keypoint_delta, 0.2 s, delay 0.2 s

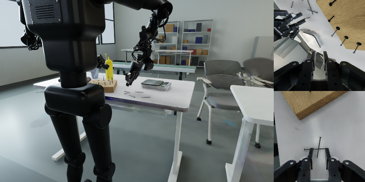R -52 276 996, -36 91 22, 54 1 84, 25. L -210 180 1090, 82 55 13, -50 62 61, 19. Camera 339, 0 31 95, 100 0 0

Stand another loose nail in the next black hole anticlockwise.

R468505514572522451584521454 L500500500498503503502497497
